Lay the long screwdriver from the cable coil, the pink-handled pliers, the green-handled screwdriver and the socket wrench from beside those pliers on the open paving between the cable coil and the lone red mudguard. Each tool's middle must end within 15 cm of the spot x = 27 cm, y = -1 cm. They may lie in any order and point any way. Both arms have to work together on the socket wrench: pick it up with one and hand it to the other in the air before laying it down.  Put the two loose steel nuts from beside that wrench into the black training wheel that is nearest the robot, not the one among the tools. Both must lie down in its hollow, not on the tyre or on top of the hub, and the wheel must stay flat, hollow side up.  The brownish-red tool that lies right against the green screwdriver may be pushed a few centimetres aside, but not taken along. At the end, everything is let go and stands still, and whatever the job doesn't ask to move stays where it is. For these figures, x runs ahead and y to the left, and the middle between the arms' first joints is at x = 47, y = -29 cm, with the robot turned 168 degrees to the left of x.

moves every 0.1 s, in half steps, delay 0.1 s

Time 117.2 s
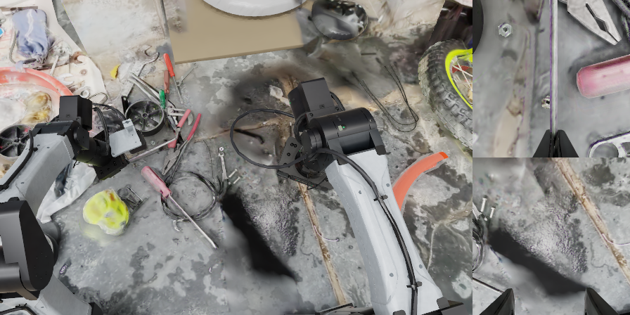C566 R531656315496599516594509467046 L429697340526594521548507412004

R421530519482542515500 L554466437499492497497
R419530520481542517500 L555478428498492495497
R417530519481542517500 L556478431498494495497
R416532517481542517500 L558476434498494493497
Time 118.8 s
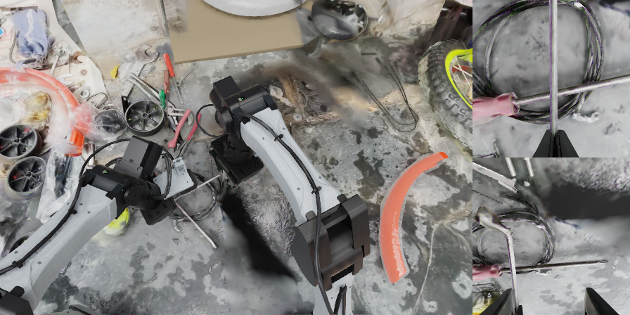C566 R494678321479597485559500419046 L461692311524596516552501415004

R466506511495510507500 L510486478
R466506511497510508500 L510486478
R466506511497510508500 L510486478
R471504509498508506500 L506484483502498494496
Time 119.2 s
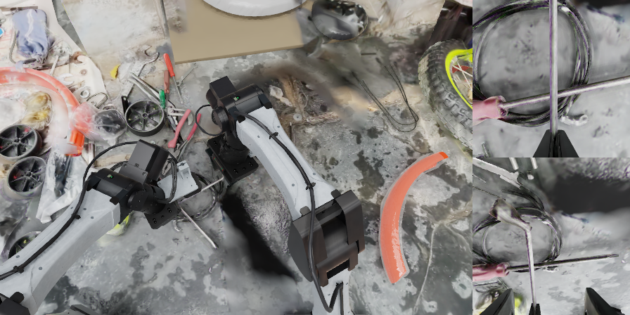C566 R492679322477596484556499417046 L463692309524596515553500415004

R478502507499506504500 L500486487502498494496
R482498508 L497484490504498495496
R482496508 L497484490
R482498508 L497484490
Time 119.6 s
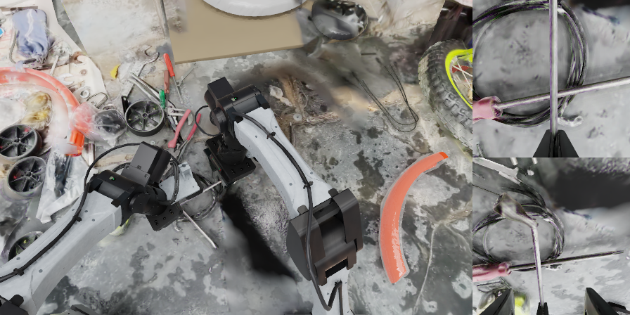C566 R491680322476595483554499416046 L464692308524596515554500416004

R484498509 L497486490
R487498506 L499488491
R492500504 L500494494
L501500496
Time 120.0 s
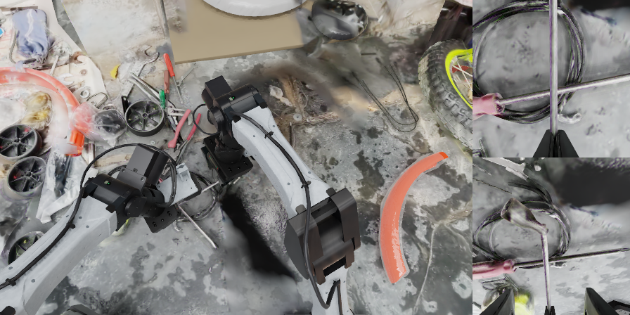C566 R489679323474595484553500415046 L463690308525595517554501416004

hold
hold
hold
hold
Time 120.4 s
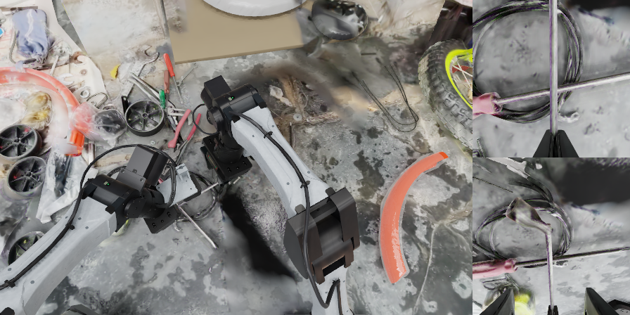C566 R488679323474595484553500415046 L463690307526595517554500416004

hold
hold
R502524501
R501548503500502500500
R503562491494504498500
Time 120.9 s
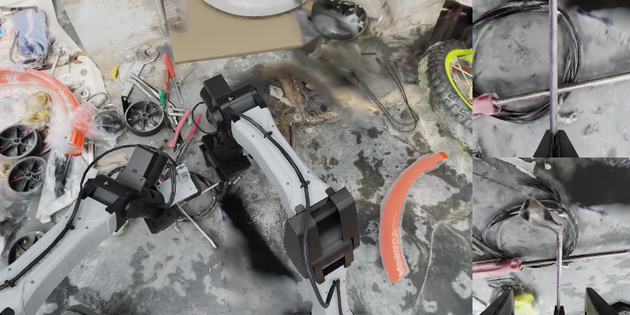C566 R487680325472595487553504415046 L463690307526595517554500416004

R506560477489506494500
R504544476491504495500
R504534476493502495500
R507524481493502495500
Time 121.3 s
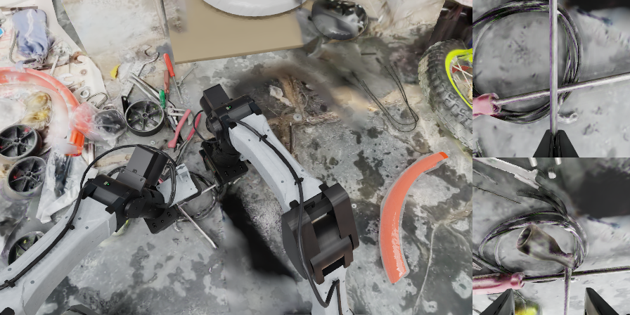C566 R486688325472595487551503414046 L463690307526595517554500416004

R510516483493502495500
R510512484495502496500
R510512484495500496500
R510512484495500496460
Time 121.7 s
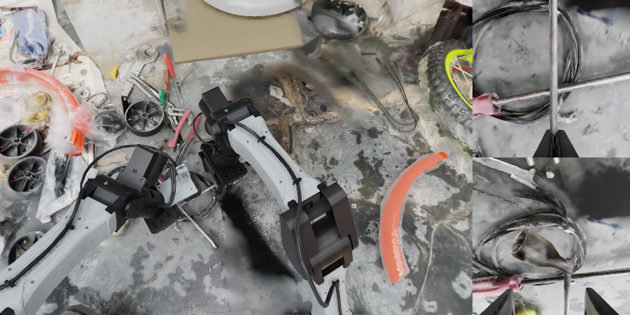C566 R486689324472595487551503414046 L463690307526595517554500416004

R510512484495500496460
R508508488497500497478
R505502498 L505498498
R505500498 L504496499
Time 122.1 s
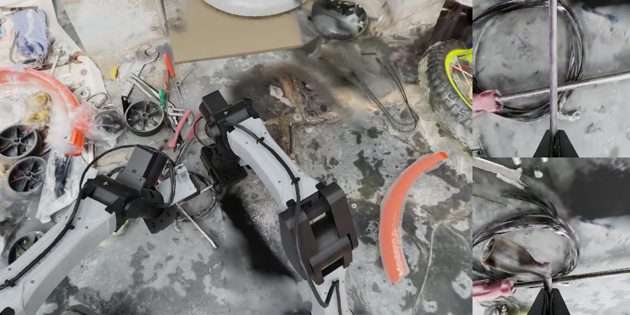C566 R486690322473595484551500414004 L463691307525595517555501416004

R504498499 L506496500
R506496500 L506496500
R506496502 L506496502501502498525
R504496501 L506496502501502498525
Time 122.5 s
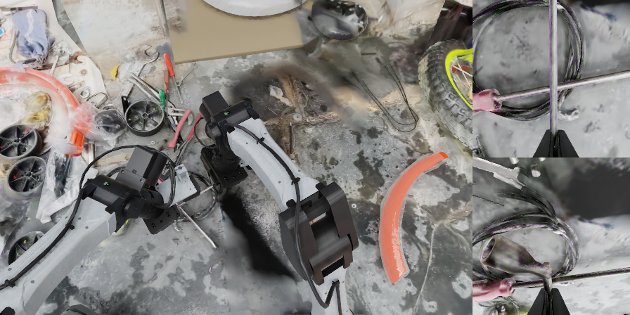C566 R487691322473595483551499414004 L463691307525595516554500416008

R501494503 L503496503501502498516
R497492501 L498496506
R496492501 L495498507
R496492501 L495498507
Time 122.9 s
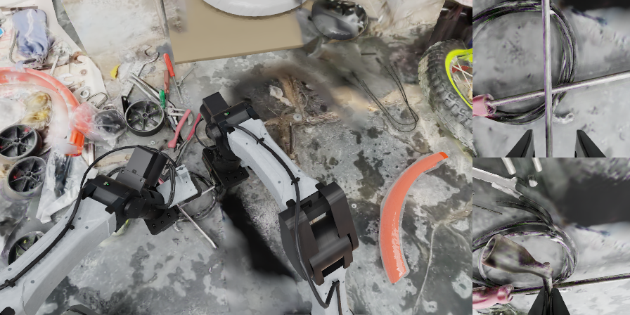C566 R488692322476596484551499414004 L464690306528595515553498415028

R496492501 L490478503
R496492501 L484456498
R496492501 L474440501501492503500
R496492501 L468432508504488501500
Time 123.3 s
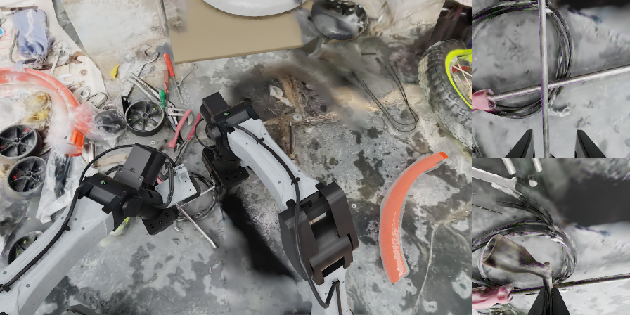C566 R488692322476596484551499414004 L463688305527595514552498415028

R520494497501496504497 L458462528501474503500
R545496493499492502497 L454492541497462503500
R570502489499486502497 L450518546492452504508
R586508490500482500497 L449532548488446504508
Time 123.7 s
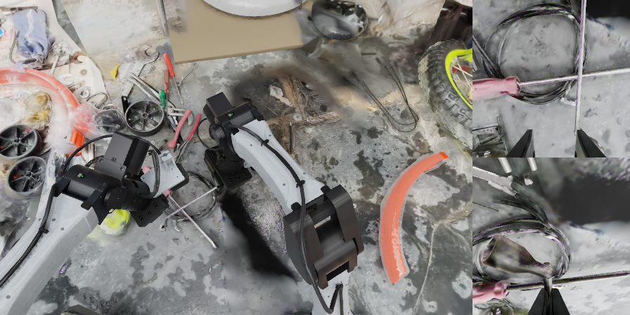C566 R490690321474595484552500415004 L458679309526595519562499421030

R593512489498480499497 L450536550488444504500
R590512485498476499497 L450534552490444505500
R593514484499476497497 L447532553490444505500
R593514482501476498497 L448532551488442504500
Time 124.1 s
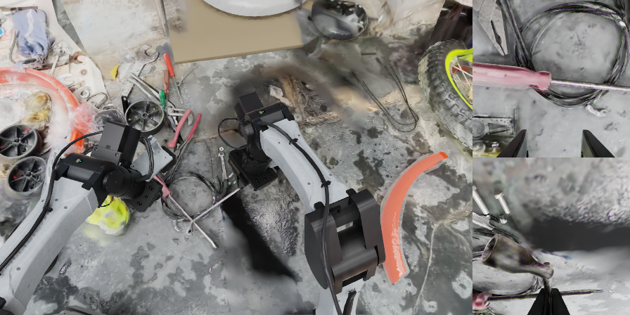C566 R504690320474595482558501418004 L452683317521596521579496439035

R596514481499474497497 L447534553488442504500
R596512481499474496497 L448536551490442505500
R596514481499474496497 L446536551490442505500
R596514481499474496497 L445536548490440505500
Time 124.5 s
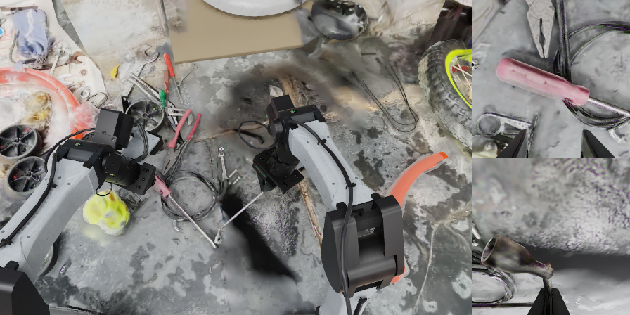C566 R516691318475595481564501423004 L447687325516596521591494458035

R598514480499474496497 L444536550490440505500
R598516480498472495497 L444536550490440505500
R597516477498472495497 L444536550490442505500
R598516476498472495497 L444536550490442505500
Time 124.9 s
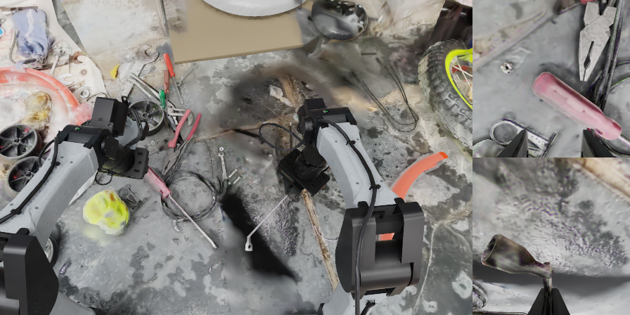C566 R531691317477595480570502429003 L440691333510597520598493484035

R598518476498472495497 L446536544490444505500
R598520476496472494497 L449538537488446504500
R590534475495474496497 L459530519490460505500
R583548475493474495497 L471524504492474506500
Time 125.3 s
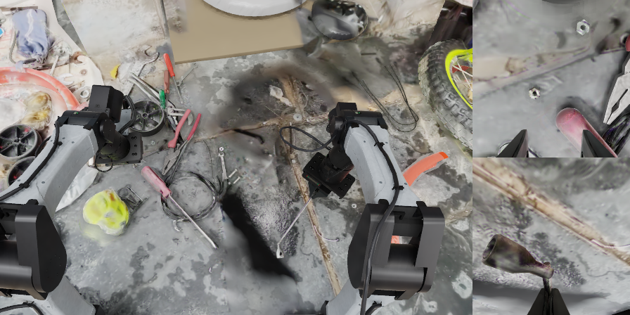C566 R547693315479596479577503437003 L434694342505598520599493511035

R557544478493480495497 L478518496492484504500
R541554481491484497497 L480516495494488504500
R528564480490488499497 L480518495494490504500
R526568480488490498497 L483518494492490504500
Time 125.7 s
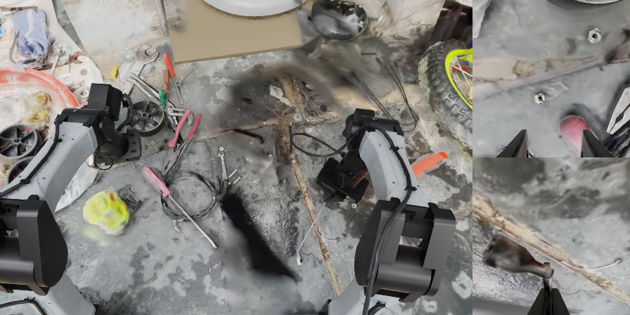C566 R554697314482596480582504443003 L433695343504598519598493516035

R523560478485492499497 L485518495494492504500
R518554479485494499497 L491512497494496504500
R515550482486496497497 L494504498
R514548479486498497497
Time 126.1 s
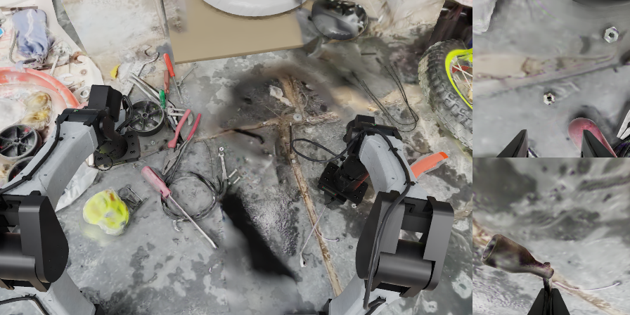C566 R556703314482596480583505445003 L431697342501599516598496520035

R512546479486498497497
R512546479486498497497
R512546479486498497497
R512546479486498497497
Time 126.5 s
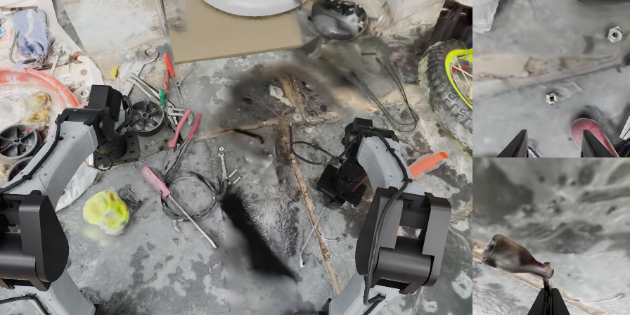C566 R556706314482596480584504445003 L431697342501599516598496520035

R512538479485498499497
R512532479485498499497
R511528481488498498497
R510528483488498498497
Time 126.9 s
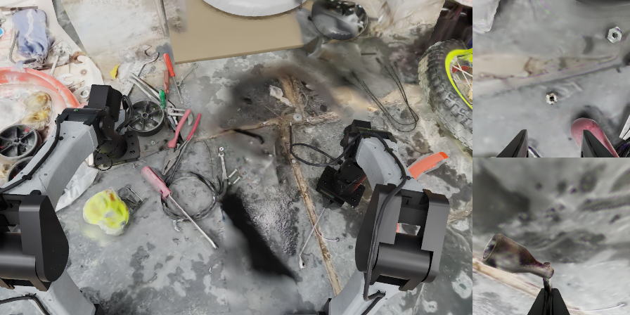C566 R556708314482596479584504446003 L431697342501599516598496520035

R511526481488500498497
R510522483490500499497
R508512490
R503506497
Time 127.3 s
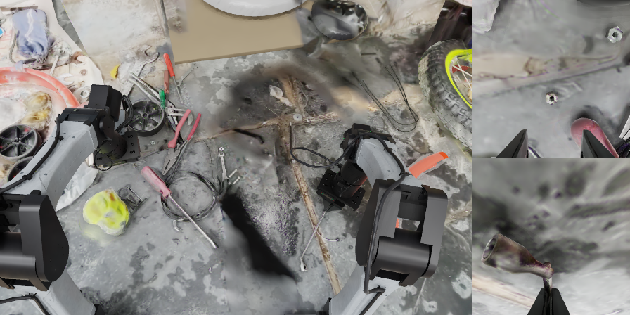C566 R557711312482595475584501445003 L431697342501599516598496520035

hold
hold
hold
hold
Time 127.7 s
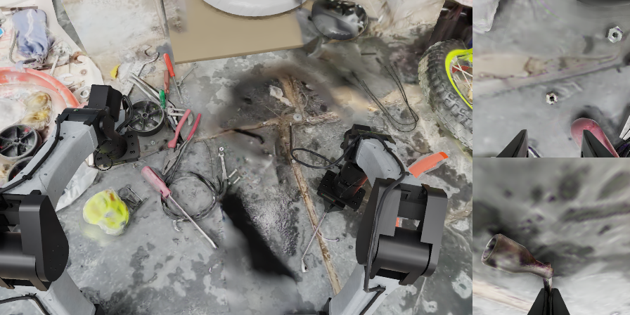C566 R558712312483595475584501446003 L431697342501599516598496520035

hold
R500502500 L501514504499490497500
R502506501 L500526506496480499500
R502506501 L501538509493472495500
L500538511495466496500
R501502498500500500522 L500536513495464496500
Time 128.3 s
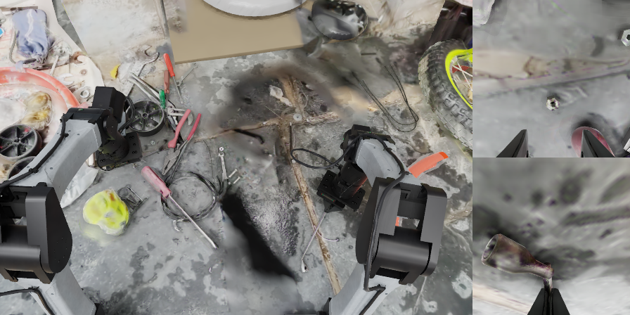C566 R558712312483595475584501446003 L431701342500599513596496526035

R501502498500500500522 L500534513495462496500
R501502498498500499515 L500536506494472498500
L499538497492482499500
R502476501 L499536496492490499500
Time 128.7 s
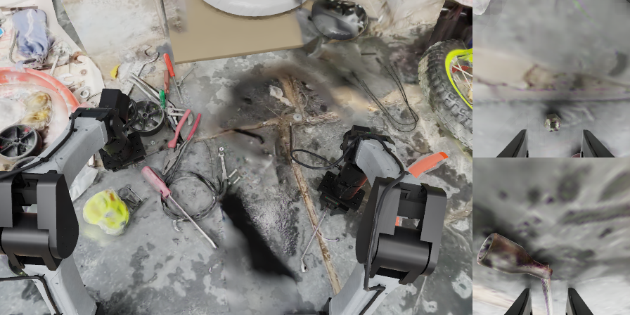C566 R558712311483595474584500446024 L431708343500600507591497542035

R503452503 L499534496494494500500
R499426508 L499522497
R499406525513498498500 L499510502
R477406534522490497500 L500510500
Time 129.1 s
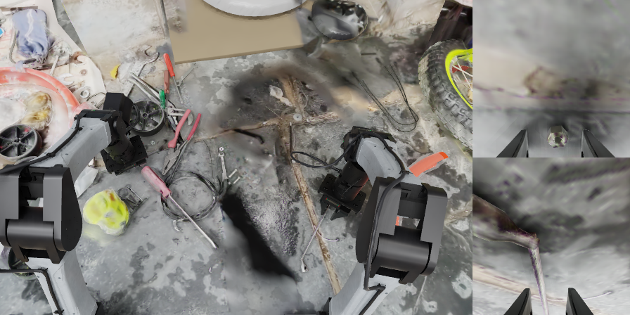C566 R557708308481593467584498446024 L431712342500600503590499544035

R456416535526482499500 L500510500
R431440533526476499525 L500510500
R417458530523472500525 L500510500
R411468528525472501512 L500510500500498500465
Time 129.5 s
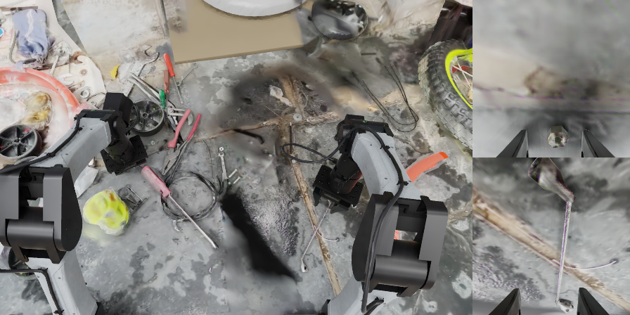C566 R551699310485595473589500454043 L431712342500600503590499544035

R410472525525474502500 L500510500500498500465
R410474519522476504500 L503510492496500499488
R408478514518476504500 L505510491496500499489
R407480511518476504500 L505510493496500499489
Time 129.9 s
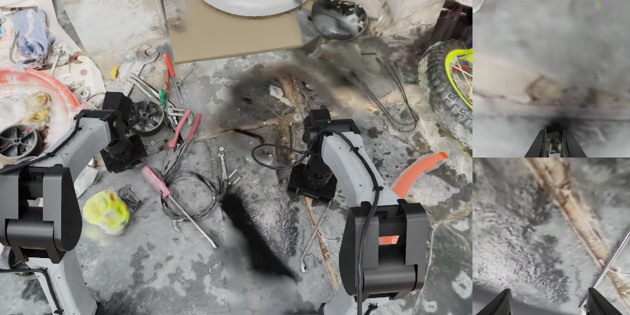C566 R540698314489597479595504468049 L430712343499600505589499545012

R404478513520476505500 L505510491496500499489
R405478515520476505500 L505510491
R407476516520476505500 L505510491
R404474519521476506500 L503482491
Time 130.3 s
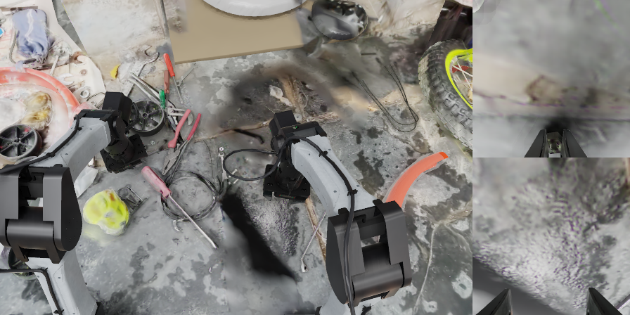C566 R524699314492598485599506486049 L430712343499600505589499545012

R401472526523474506500 L503456491
R404474525521476506500 L504434495
R404480525520474505500 L501410504505500498490
R405484523520474503500 L494392504510500497490
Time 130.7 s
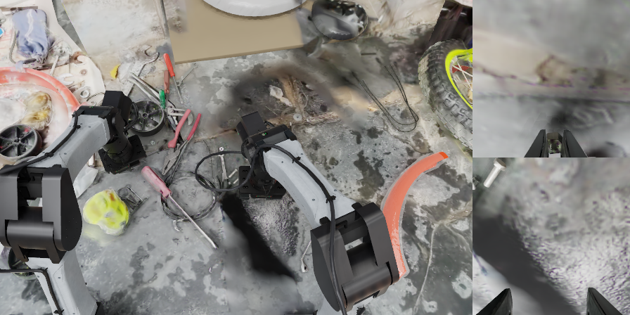C566 R510697316491599492600509502049 L430709340499600499589502545012

R407484524520474503500 L490382503513500498490
R407480522520474503500 L476388491518500498490
R407480524520472503500 L462402476515502499490
R403480523520470503500 L450428455511504500490
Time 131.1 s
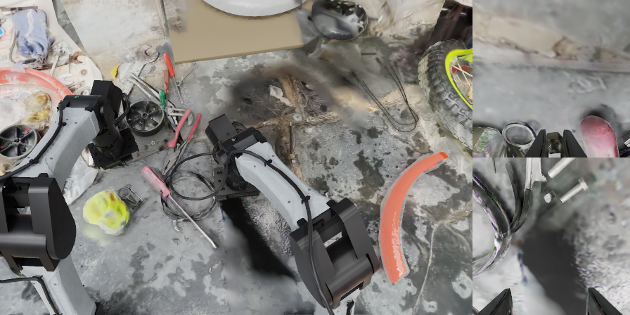C566 R497698318491600498598510517049 L427697339499600500588501547012

R403482523520470503500 L444456436504506499490
R401480522522470504500 L445474427503508499490
R401480522522470504500 L445478429503508499490
R402480520522468504500 L447476434504510499490
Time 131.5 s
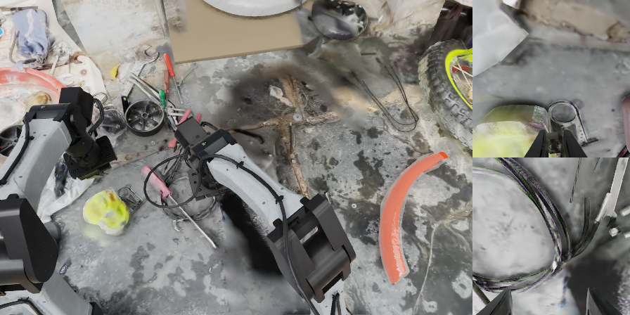C566 R484698320490599503595509530049 L419693331499600500588501548012

R402480520520468505500 L447476434504510499490
R402480518520468505500 L447478434506510500490
R401480516520468505500 L447480434506510500490
R400480513520468503500 L449480435504512499490
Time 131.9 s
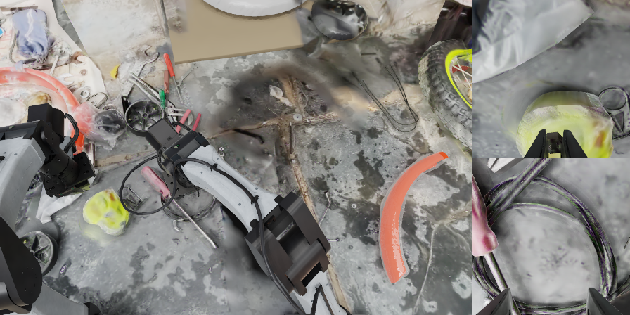C566 R469698323487599510588506547049 L407692319499600499587501549012

R400480513520468503500 L449480435504512499490
R407480509520470503500 L451484434504512499490
R414480508518470502500 L451486434504512499490
R441480504514480503500 L453494434506512500490
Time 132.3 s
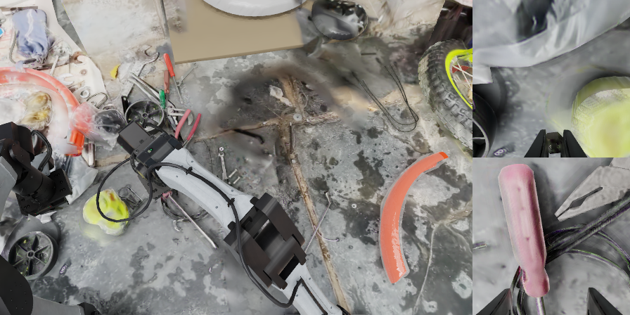C566 R455698326484597516579503561049 L397692309500600498587501549012

R463482502510488501500 L454498439506514502490
R479482499506494502500 L473496456504514501490
R481480500506496502500 L479500463504514501490
R482480498505496504500 L479504465504512501490
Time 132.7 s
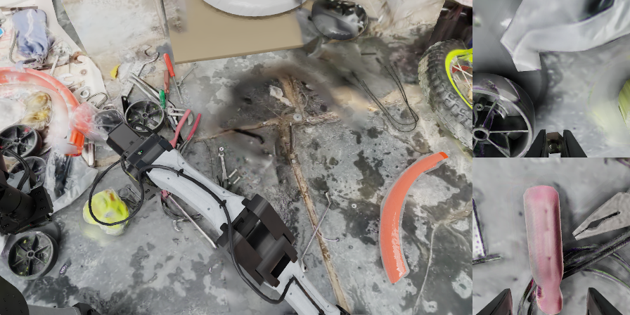C566 R451698326484597517576501565049 L389693301501600498588500548012

R482482498505496504500 L478504460504510501490
R484486497 L485500469504510501490
R488488498 L490496475506510502490
R494492500 L492496480506508502490
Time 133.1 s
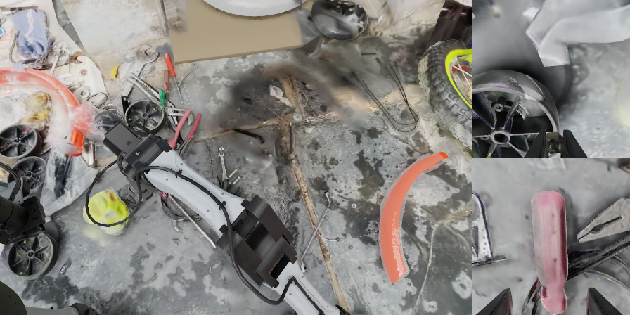C566 R449696326483597519575501567049 L385696296501600498589500546012

R497496501 L494496481506506502490
L495496483506506502490
L495496483504506501490
L497494484504506501490
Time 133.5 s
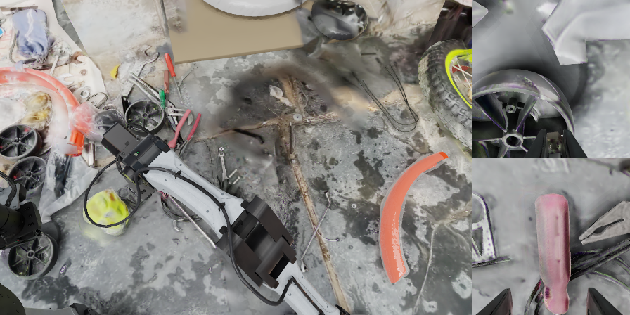C566 R449696326482597519574501567049 L382698293501600498589500546012

L497496484504506501490
L500496487504506501490
L503492491504506501490
L506492494504506501490
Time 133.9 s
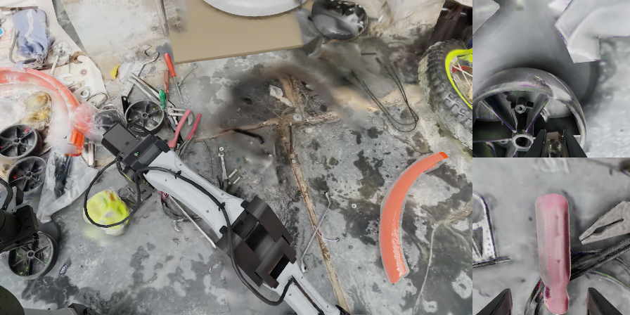C566 R449696326482597519574501567049 L381698292501600498589500545012

L506492494504504501490
L506490494
L506490494
L506490496
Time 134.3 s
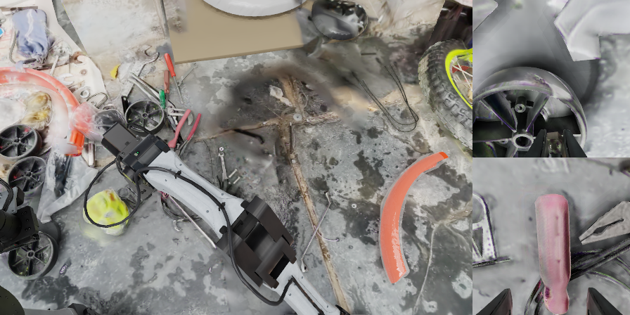C566 R449696326482597519574501567049 L381698292501600498590500544012

L503492497
L503498499
hold
hold
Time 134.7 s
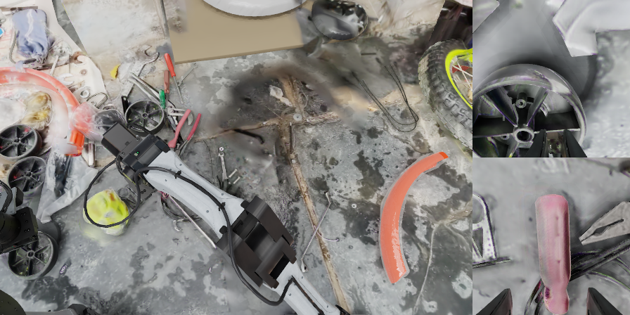C566 R449696326482597519574501567049 L381697291500600500590500544012

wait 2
R503524503500498500500 L501522496
R506550506500496500500 L499546496
R511572504496494494500 L501546496
R516582497493492491500 L502538494
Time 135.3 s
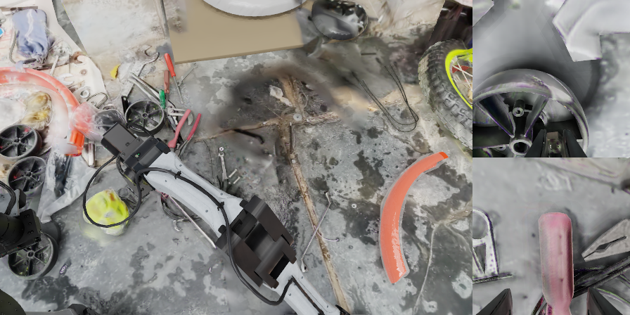C566 R447698328478595522574501568049 L381701291499600502590500544012

R511572498492494493500 L501528496
R517572493491496490500 L501520498
R520560492491498490500 L501514498
R520546492490500492500 L500514500
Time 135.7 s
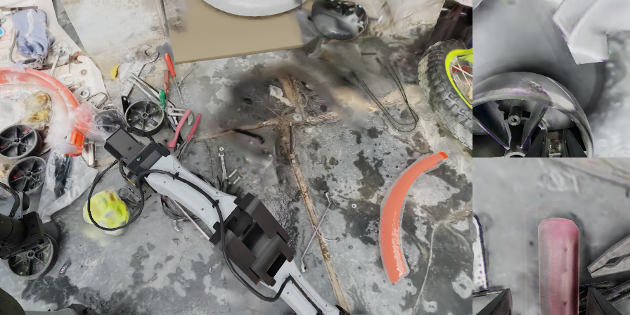C566 R446703329478595522571500570049 L382703291499600501590500544011

R520540490490500492500 L500514500497500497514
R520538492490500492500 L500512500497500497507
R520538492490500492500 L501510498
R520538492490502492500 L500504500
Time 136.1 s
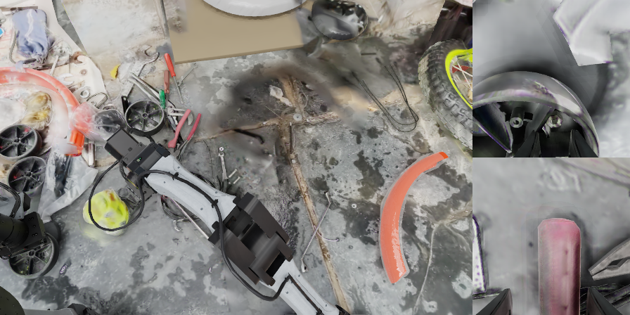C566 R446704329478595522571500571049 L382705291500600500590500544020

R520532492492502493500
R517520495495502496500
R510510497
R503502499498500499460
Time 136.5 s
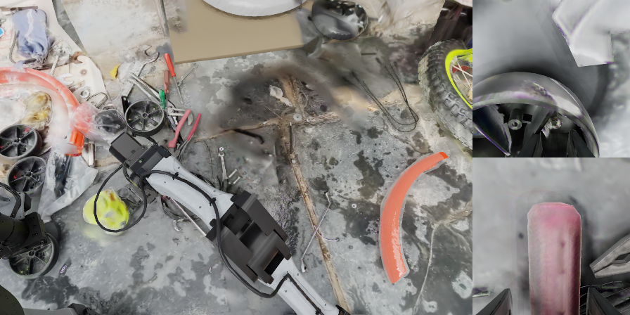C566 R448708328482596519571499570049 L382705291501600500590499543018

R500500500500500500460
R500500500500500500472
R500498500500500500475
R500498500500500500475
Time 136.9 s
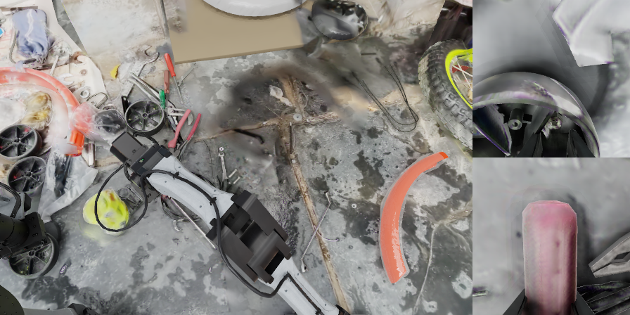C566 R448709328482596519571500570025 L382705291501600500590499544018

R500498500500500500475
L500476500
L500452500
L500426511
L494404528510502508500
